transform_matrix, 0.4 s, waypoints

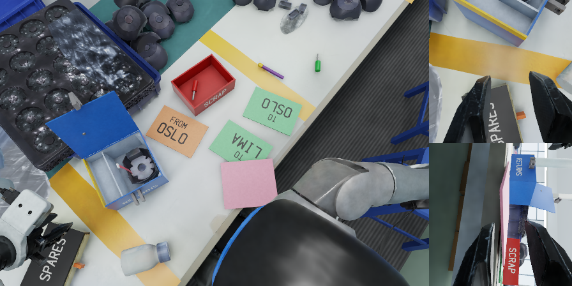R 1 -167 13, 81 57 -11, 8 7 99, 25. L 349 166 158, 4 -47 -88, -100 -8 0, 30. Camera 102 10 690, 18 -25 -95, -82 -57 0
right matrix: -0.578 0.079 0.812 0.001 0.816 0.070 0.574 -0.167 -0.012 0.994 -0.105 0.013; gripper: 0.025
left matrix: 0.066 -0.997 0.038 0.349 -0.879 -0.076 -0.471 0.166 0.472 -0.003 -0.882 0.158; gripper: 0.030

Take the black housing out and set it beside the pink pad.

right matrix: -0.578 0.088 0.812 -0.001 0.816 0.069 0.573 -0.167 -0.005 0.994 -0.112 0.091; gripper: 0.017
left matrix: 0.067 -0.997 0.038 0.349 -0.879 -0.077 -0.470 0.166 0.472 -0.002 -0.882 0.158
